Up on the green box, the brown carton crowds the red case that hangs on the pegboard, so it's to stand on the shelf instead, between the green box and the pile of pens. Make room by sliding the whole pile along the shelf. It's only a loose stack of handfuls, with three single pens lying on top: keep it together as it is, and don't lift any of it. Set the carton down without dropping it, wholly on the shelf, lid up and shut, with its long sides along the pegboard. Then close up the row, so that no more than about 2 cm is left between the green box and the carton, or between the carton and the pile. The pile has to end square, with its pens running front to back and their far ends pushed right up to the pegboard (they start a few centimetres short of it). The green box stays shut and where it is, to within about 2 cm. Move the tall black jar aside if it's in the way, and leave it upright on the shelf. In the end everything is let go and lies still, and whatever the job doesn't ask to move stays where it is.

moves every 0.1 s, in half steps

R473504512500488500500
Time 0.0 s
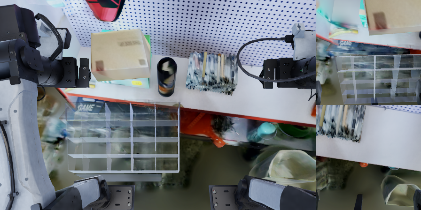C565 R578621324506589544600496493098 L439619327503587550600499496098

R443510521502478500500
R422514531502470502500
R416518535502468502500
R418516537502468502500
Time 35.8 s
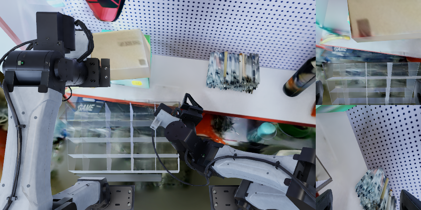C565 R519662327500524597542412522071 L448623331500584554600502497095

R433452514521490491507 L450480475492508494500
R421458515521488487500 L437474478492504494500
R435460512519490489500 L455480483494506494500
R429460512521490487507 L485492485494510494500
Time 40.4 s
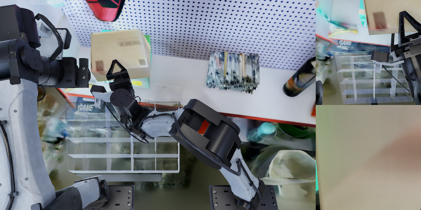C565 R466659359474502597497400501086 L439620327503587550600499496095

R500506500
R500504500
R500504500500500500471
R500504500500500500471
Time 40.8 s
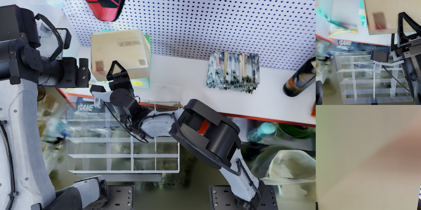C565 R466658359474502597497400501073 L439620327503587550600499496095

R502508500498500498484
R504508500498500498485
R504508500498500498485
R502508500498500498485
R502482494500502500490
R501456488502502500490
R503442484500502502490
R505426482498502504490
R507428486
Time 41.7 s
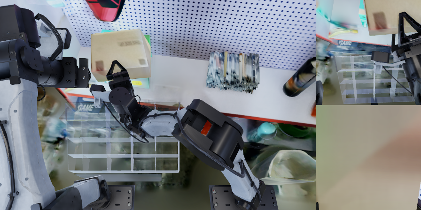C565 R466657359474505596496400504072 L439620327503587550600499496095

R505434488504502506490
R503438490506502508490
R501440490508502508490
R501440490508502508490
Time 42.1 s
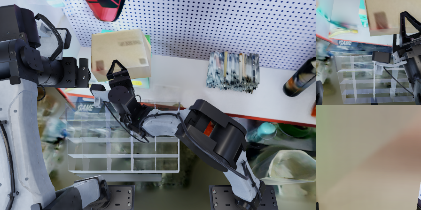C565 R467657358474507596495400506072 L439620327503587550600499496095

R501440490508502508490
R501442490508502508490
R502446494511502509490
R500450498511502513490
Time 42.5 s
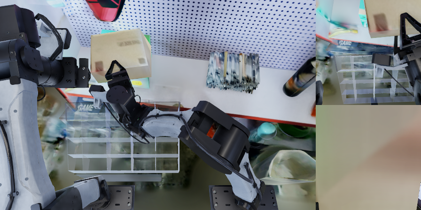C565 R467655357474508596492401506072 L439620327503587550600499496095

R502452502511502515490
R502456502509502515490
R502460504509502515490
R500468502509502513490
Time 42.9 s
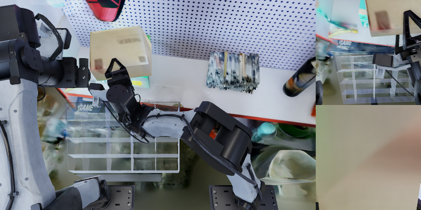C565 R467651357475505597494400504072 L439620327503587550600499496095

R498480502507500512490
R498490502502500506490
hold
R498504500
